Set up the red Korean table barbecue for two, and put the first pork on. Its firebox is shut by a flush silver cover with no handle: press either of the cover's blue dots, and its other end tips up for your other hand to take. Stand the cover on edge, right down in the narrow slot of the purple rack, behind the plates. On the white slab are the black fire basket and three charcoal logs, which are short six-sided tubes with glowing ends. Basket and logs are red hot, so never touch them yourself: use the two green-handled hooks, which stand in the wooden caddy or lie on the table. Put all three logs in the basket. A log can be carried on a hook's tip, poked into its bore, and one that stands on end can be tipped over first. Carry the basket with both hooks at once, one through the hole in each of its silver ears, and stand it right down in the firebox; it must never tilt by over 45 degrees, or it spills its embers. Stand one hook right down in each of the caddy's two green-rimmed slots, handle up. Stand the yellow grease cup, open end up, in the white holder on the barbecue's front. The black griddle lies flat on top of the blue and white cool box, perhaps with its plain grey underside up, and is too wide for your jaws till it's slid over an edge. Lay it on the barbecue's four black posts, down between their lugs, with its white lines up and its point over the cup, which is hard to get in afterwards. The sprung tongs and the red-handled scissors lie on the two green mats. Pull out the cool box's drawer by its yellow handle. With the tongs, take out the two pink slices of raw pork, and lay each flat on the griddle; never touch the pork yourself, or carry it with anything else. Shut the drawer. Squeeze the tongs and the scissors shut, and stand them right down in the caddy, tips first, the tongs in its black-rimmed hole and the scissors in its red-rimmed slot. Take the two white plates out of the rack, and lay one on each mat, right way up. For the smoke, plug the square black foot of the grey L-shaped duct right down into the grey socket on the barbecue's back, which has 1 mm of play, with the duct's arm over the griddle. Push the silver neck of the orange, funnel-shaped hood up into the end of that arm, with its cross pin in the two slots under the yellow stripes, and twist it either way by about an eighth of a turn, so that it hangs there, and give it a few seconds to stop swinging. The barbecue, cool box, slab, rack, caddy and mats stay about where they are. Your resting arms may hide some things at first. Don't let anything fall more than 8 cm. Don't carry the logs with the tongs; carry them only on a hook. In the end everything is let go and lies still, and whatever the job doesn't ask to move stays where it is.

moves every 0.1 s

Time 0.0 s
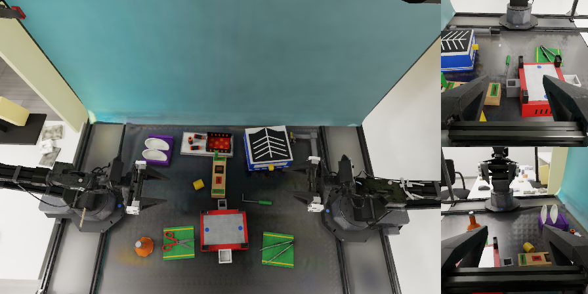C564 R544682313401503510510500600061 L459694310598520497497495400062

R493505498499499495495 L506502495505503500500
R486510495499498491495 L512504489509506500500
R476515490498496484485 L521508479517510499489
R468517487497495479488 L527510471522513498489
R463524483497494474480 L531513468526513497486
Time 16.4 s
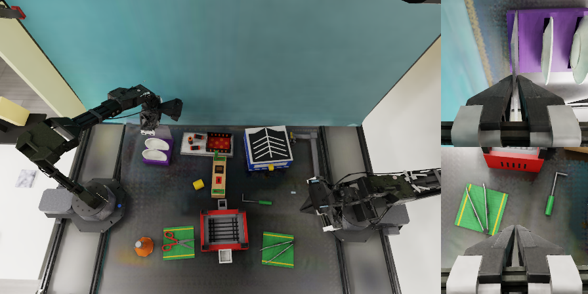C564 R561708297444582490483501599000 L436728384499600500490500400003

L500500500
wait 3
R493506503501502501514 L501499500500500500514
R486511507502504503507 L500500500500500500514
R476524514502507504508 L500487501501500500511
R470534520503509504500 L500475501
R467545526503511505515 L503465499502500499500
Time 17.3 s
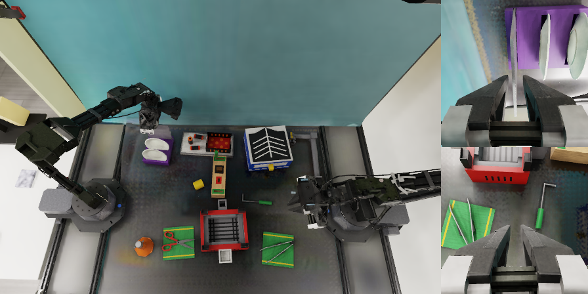C564 R553713301439579496490497599011 L435726384498600499490499400016

R468550527503510507512 L505459496503499498500
R474556527501509508520 L510466485506497495500
R479559525500507510515 L514473473508495493500
R491557523498506510512 L518476456510493489500
R501553519496506509505 L518478444510491487500
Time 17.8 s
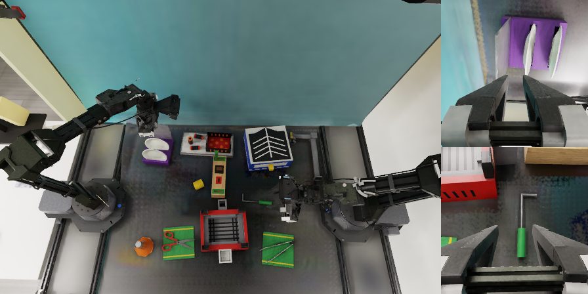C564 R541738313428569506504496600038 L439712373507599509501509400016

R508540511496504508500 L515481436509490483500
R511530505495502506500 L511484433508490480500
R511517501497501503500 L504489431505489476500
R509509500 L500494431502490475500
R508504499 L495500440498491476500
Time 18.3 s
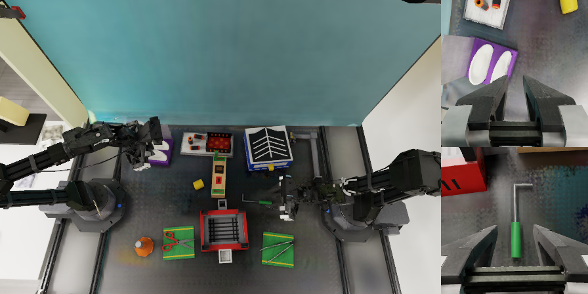C564 R542747316423564506508500600039 L442706344537590521524512404016

R508503499 L494504449496494478500
R508504499 L494507464495495484500
R507503498 L496506473496498488500
R506502499 L498505486498499494500
R503500500 L500504494
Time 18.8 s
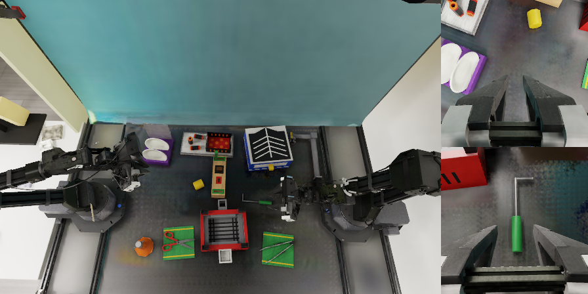C564 R543748316424565506507500600039 L439707331555581519532501405016

L501504499
L501503500
L502502500
L502503500
L502503500
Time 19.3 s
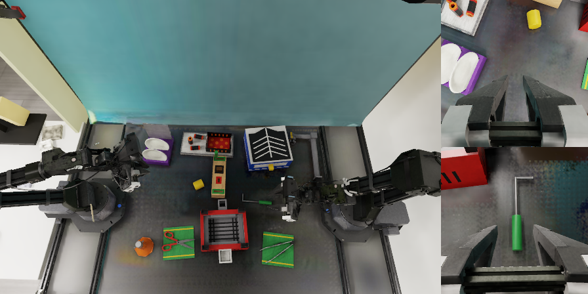C564 R544748316424565506507500600039 L439707331555581519532501405016

L501502500
hold
hold
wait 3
R496506499
R492514499
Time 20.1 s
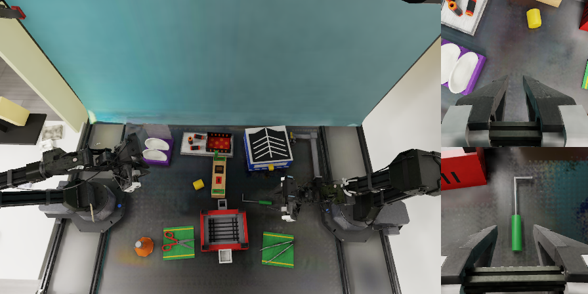C564 R544749316424565506508501600039 L439707331555581519532501405016

R491519500
R490518499
R489515499
R490514499
R493509498
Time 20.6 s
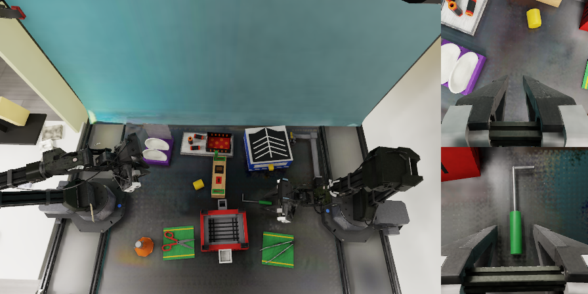C564 R541756316424565506509501600039 L439707331555582519532501405016

R494503498
R495500499
R495500498
R496500498
R496499498
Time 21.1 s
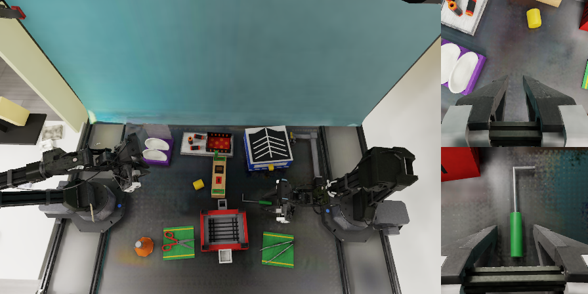C564 R541757316424565506509501600039 L439707331555582519532501405016

R497500498500499500461
R498500499500499500461
R500500500500500500475
R500501500500500499488
R500500500500500500489
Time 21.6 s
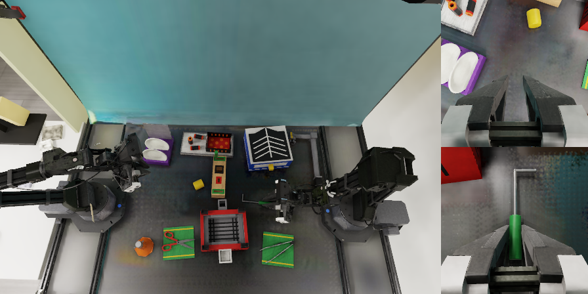C564 R540757316424565506508500600012 L439707331555582519532501405016

R501501500500500499489
R500490500500500500490
R498479500500500501490
R499475500
R500478500500500501490
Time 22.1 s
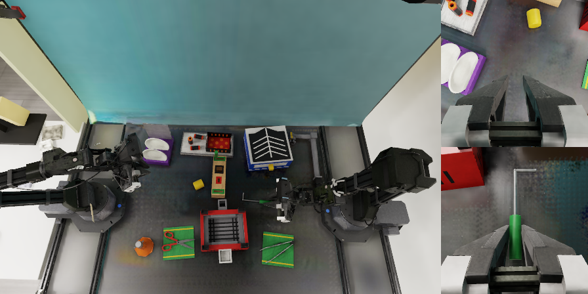C564 R540752316424565506508500600012 L439707331555582519532501405016

R500487500
R499493500
R498495500
R498495500
R497495500
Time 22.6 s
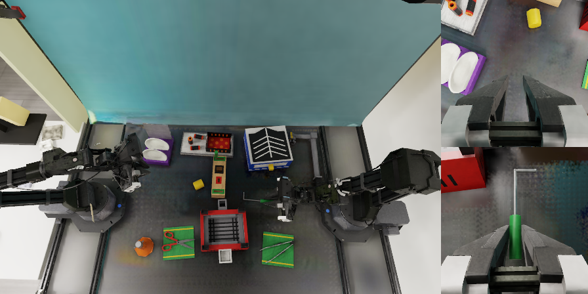C564 R541750316425566506507500600013 L439707331555582519532501405016

R498497501
hold
hold
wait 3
R498492505501502498490 L511505505500498501500
R496483511502504497490 L521508510500495501500
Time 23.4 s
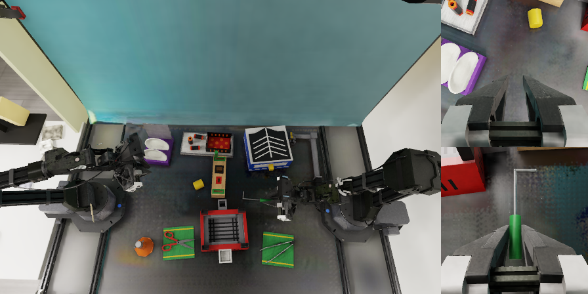C564 R540748317425566507508499600013 L441709332553582520534501406016

R500468514503506493490 L539513518500492502510
R503457516503507491490 L552516523500490502510
R513448512502507490490 L562519527501488502513
R521444510500507490490 L565520529501487502509
R531445503498505490490 L567520530501487502511
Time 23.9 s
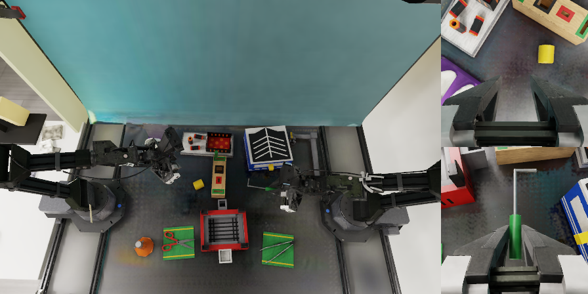C564 R544727322435574515518496598013 L464719342544586528552501415034

R536447497497503491490 L567519531501487502508
R539454492496501492490 L564517529501488501505
R538460490496500493490 L561515527501489501500
R531473491496500494490 L548509521502492500500
R523481492497499495490 L536504515502494500500
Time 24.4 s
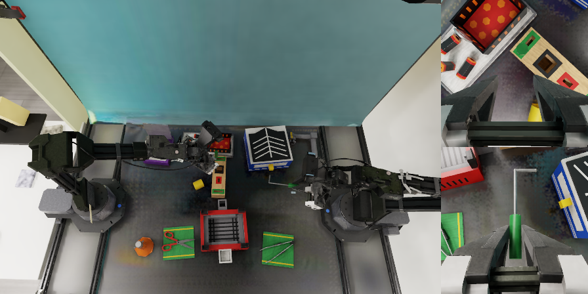C564 R558710318441580512519499598013 L488728353534587534566504425040

R512490496498499496490 L520497508501497499500
R504496499 L510492503
L504490500
L502490500
L502490500
L503489500
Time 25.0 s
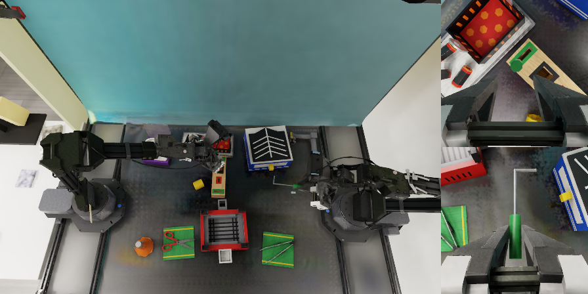C564 R562708317443582510519501598013 L492730355533588535568504427040

L501490500
L501491500
L501493500
L501495500
L500498500
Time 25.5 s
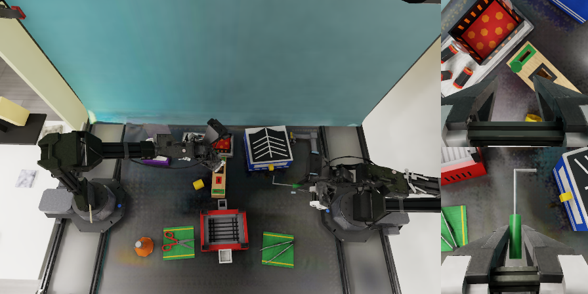C564 R561708317444582510519500598013 L493728355534587536568504427040

hold
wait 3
L502507503501500500500
L504514506
L505520508
L505523509
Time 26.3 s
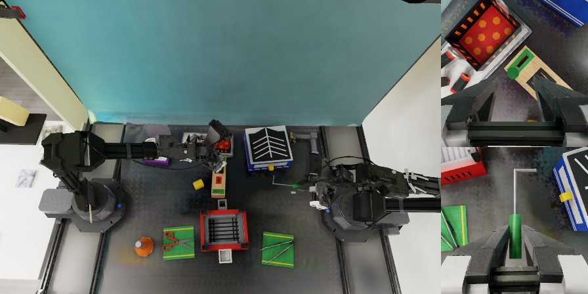C564 R561708317444582510519500598013 L494729356536586537567504426040

L504522509
L503520511
L501515509
L499510507
L498507506
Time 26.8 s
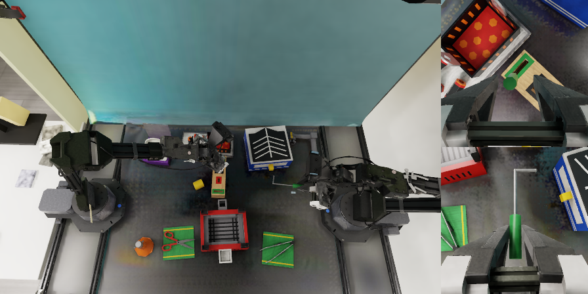C564 R561708317444582510519500598013 L496734357536586536566504425040

L498507505
L498508505
L498507506
L498505505500498500460
L499503502500498500460
L498503500500499500474
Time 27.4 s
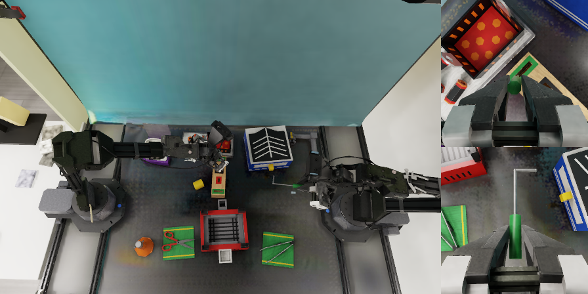C564 R561708317444582510519500598013 L496735358535586537568504427012

L499502500500500501489
L499502499500500501489
L499502499500500501489
L500486499500500499490
L500471499501500498490
L500462500
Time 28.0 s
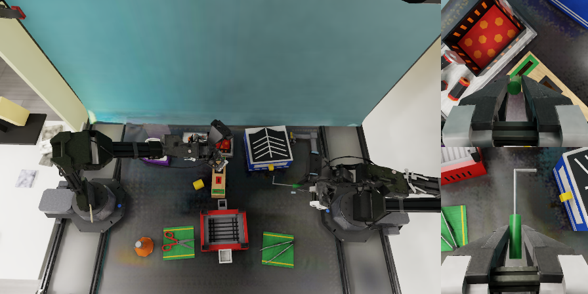C564 R561708317444582510519500598013 L495733359534587537568505427012

L502457500501500496490
L502466499500500498490
L503473499500501499490
L502482499
L503486500
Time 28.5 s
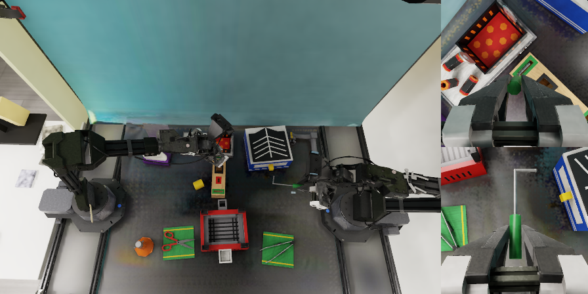C564 R561708317444582510519500598013 L495725358533587537568505427012

L502488500
L503489500
L503489500
L503489500
L502491501
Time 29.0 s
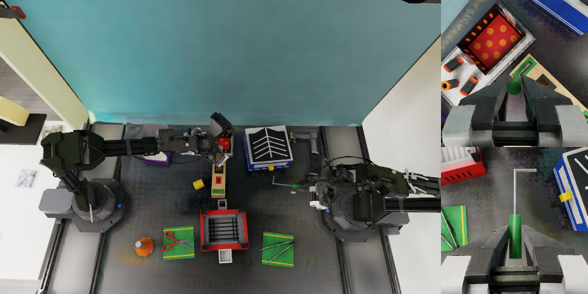C564 R561708317444582510519500598013 L495723358534587537568505427012

L501494500
L501497499
hold
hold
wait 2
L491495503499499500490
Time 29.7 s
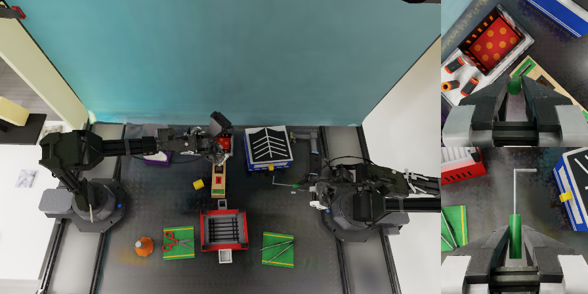C564 R561708317444582510519500598013 L496721358535586537568504427012

L480491508
L468491513499497501490
L460495516499496502490
L458498515498496502490
L457503514498496502490
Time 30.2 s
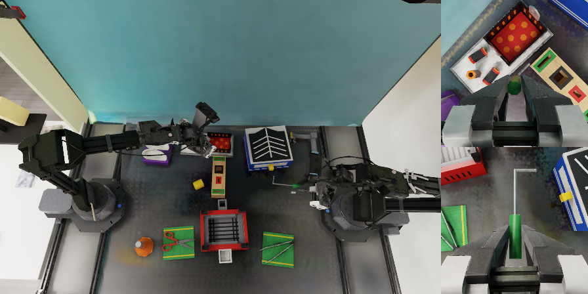C564 R561708317444582510519500598013 L483716364535586538570503429012

L457507514498496502490
L456512515498496502490
L467512511498497502490
L471517509497498502490
L474519507498498502490
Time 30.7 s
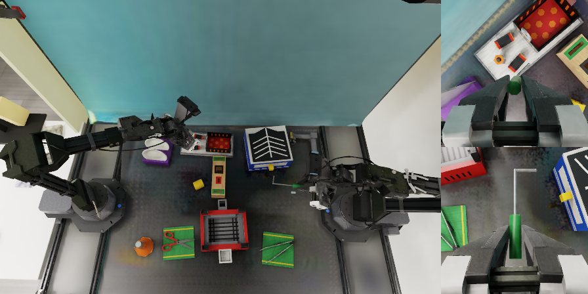C564 R561708317444582510519500598013 L469717369533586538573502432012

L475521507498498502490
L478519507498498502490
L481518505498498502490
L488514502
L490514500
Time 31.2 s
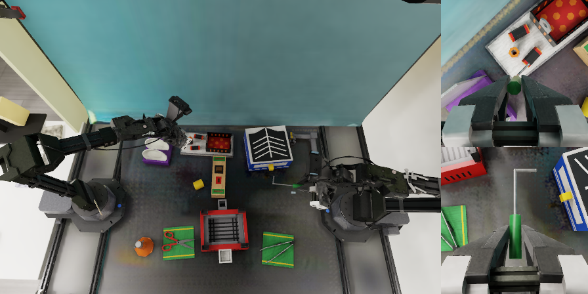C564 R561708317444582510519500598013 L463721372532587538574502433012

L491515500
L490516501
L490516502498499502490
L490515501498499502490
L490516500498499502490
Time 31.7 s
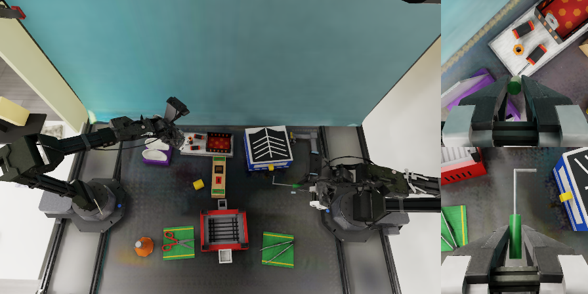C564 R561708317444582510519500598013 L460724373532587538575501434012

L492514500498499502490
L494512500498499502490
L496510499
L495511498498500502490
L495510499
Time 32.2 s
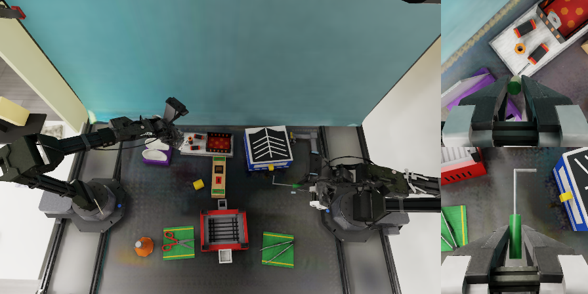C564 R561708317444582510519500598013 L460724373532587538575501434012

L495511499498500503490
L497508499
L498507499
L498505499
L499504499
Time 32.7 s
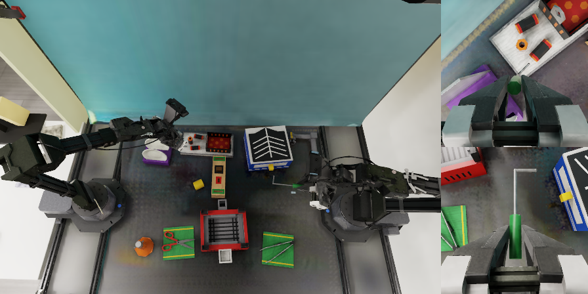C564 R561708317444582510519500598013 L459727373530588537575502434012

hold
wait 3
L499503500
L500505500
L500506500
L500507501500499500490
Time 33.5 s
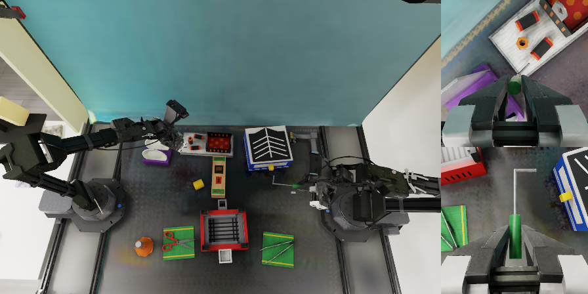C564 R561708317444582510519500598013 L458728373530588536575502434012

L500508501
L500506501
L500506501
L500506501
L500506501
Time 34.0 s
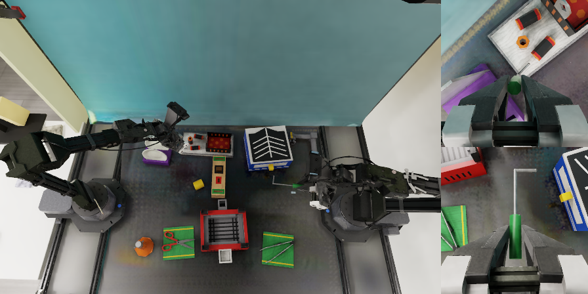C564 R561708317444582510519500598013 L458731373529588536575502434012

L500507501
L499506501
L501505501
L500507501
L500500500500500500490
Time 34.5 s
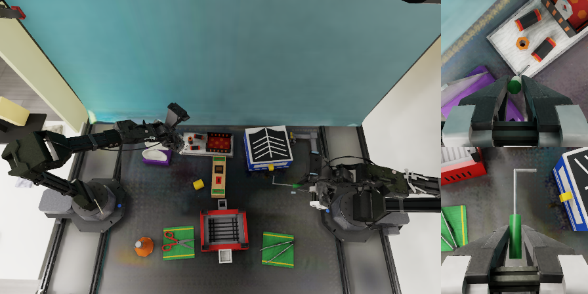C564 R561708317444582510519500598013 L459733373530588537575502434012

L500500500
hold
hold
L501497500500500499490
L500495500
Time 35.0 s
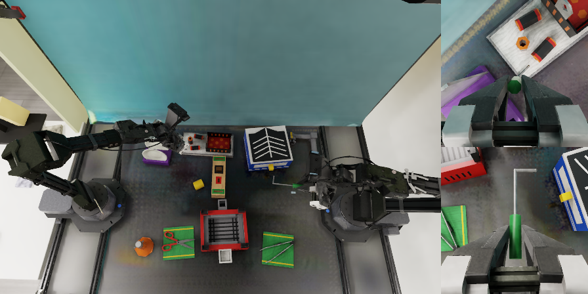C564 R561708317444582510519500598013 L459733373530588537575502434012

L501493500
L501491500
L502492501
L502492502
L504491503
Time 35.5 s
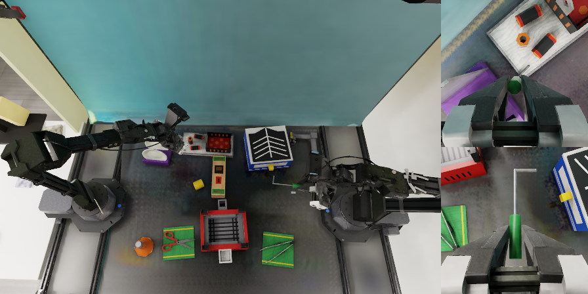C564 R561708317444582510519500598013 L458733372529589536575502434012

L504492502
L504491503
L504491503
L503493502
L502496502
L501498501
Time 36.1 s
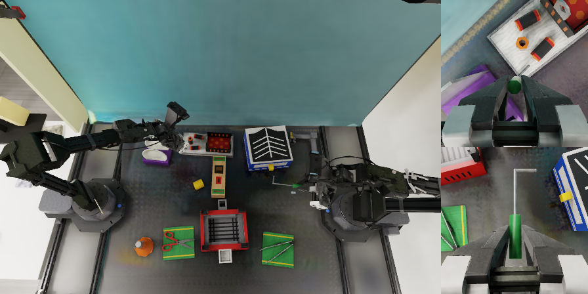C564 R561708317444582510519500598013 L459731373530588536575502434012

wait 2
L502501500
L505503500499499501490
L504504500
L503505499
L501505498
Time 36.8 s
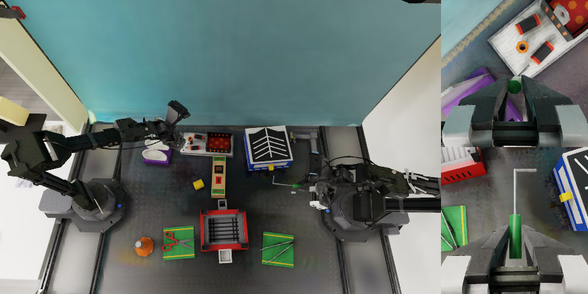C564 R561708317444582510519500598013 L459731374530588537576502434012

L501504497
L501505497
L501505497
L506504498
L512502499
L516500500
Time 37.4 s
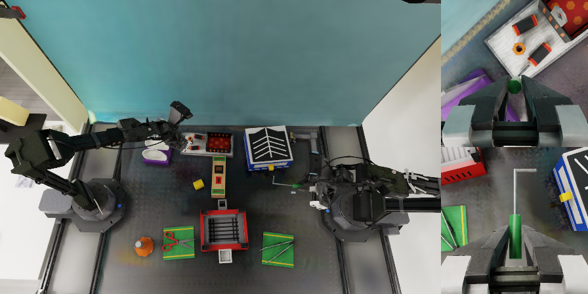C564 R561708317444582510519500598013 L462732374529589536576502435012

L516500500
L515500500
L515500500
L510500500
L505499500
